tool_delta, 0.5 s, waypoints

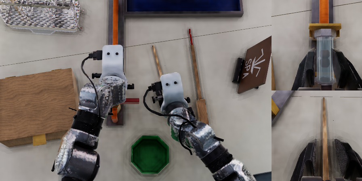R 75 921 331, -19 54 82, 97 -1 23, 29. L -53 888 347, -1 82 57, 100 1 1, 23. Camera 930, 0 95 32, 100 0 0

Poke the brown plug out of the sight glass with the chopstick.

R501500501500500500471 L500500500500500500477
